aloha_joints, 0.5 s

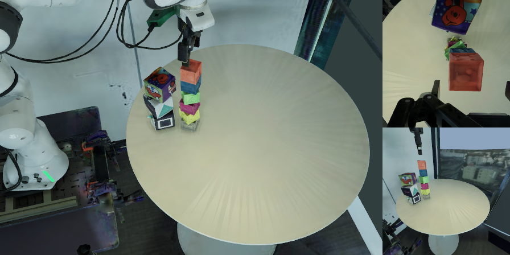R joints 3 -4 5 -111 0 107 43, 538 65 359, 0 0 -100, 57 82 0, 88. Camera 324 -791 1216, 14 56 -81, 97 -24 0
[0.045, -0.069, 0.080, -1.940, 0.007, 1.865, 0.754, 1.00]

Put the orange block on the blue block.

[0.044, -0.087, 0.078, -1.815, 0.012, 1.717, 0.753, 1.00]
